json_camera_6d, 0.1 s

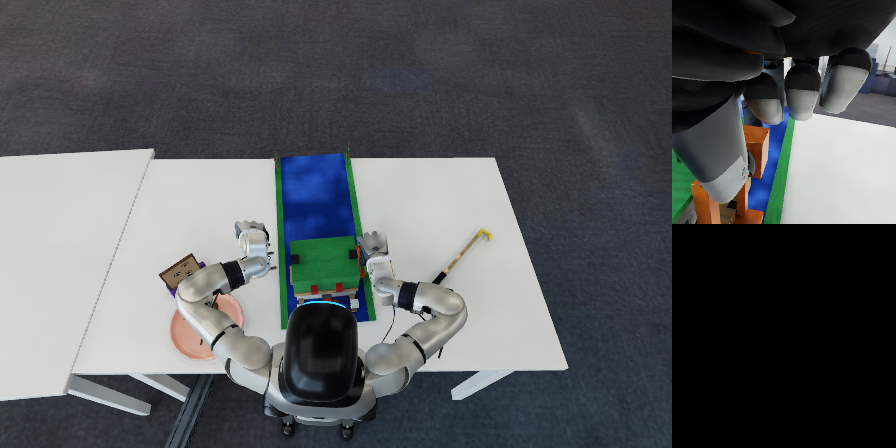R 73 77 1097, -8 40 91, 12 91 -39, 17, tips -10 -83 123, -12 -112 123, -1 -83 78, 13 -85 73, 29 -88 66. L -207 60 1083, 12 57 81, -25 -77 58, 17, tips 22 76 131, 19 105 130, 19 80 82, 32 83 74, 44 86 63. Camera 1119, 2 -51 -86
{"right": {"position": [0.073, 0.077, 1.097], "rotation": [0.990, -0.080, 0.119, 0.120, 0.915, -0.386], "gripper": 0.017, "thumb": [-0.010, -0.083, 0.123], "index": [-0.012, -0.112, 0.123], "middle": [-0.001, -0.083, 0.078], "ring": [0.013, -0.085, 0.073], "little": [0.029, -0.088, 0.066]}, "left": {"position": [-0.207, 0.060, 1.083], "rotation": [-0.962, 0.270, -0.053, -0.249, -0.775, 0.581], "gripper": 0.017, "thumb": [0.022, 0.076, 0.131], "index": [0.019, 0.105, 0.130], "middle": [0.019, 0.080, 0.082], "ring": [0.032, 0.083, 0.074], "little": [0.044, 0.086, 0.063]}}

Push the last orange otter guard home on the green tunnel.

{"right": {"position": [0.071, 0.078, 1.096], "rotation": [0.987, -0.088, 0.130, 0.133, 0.914, -0.384], "gripper": 0.000, "thumb": [-0.010, -0.083, 0.123], "index": [-0.012, -0.112, 0.123], "middle": [-0.001, -0.083, 0.078], "ring": [0.013, -0.085, 0.073], "little": [0.029, -0.088, 0.066]}, "left": {"position": [-0.179, 0.087, 1.077], "rotation": [-0.982, 0.185, 0.029, -0.134, -0.801, 0.584], "gripper": 0.000, "thumb": [0.022, 0.076, 0.132], "index": [0.019, 0.105, 0.130], "middle": [0.019, 0.080, 0.082], "ring": [0.032, 0.083, 0.074], "little": [0.044, 0.086, 0.063]}}
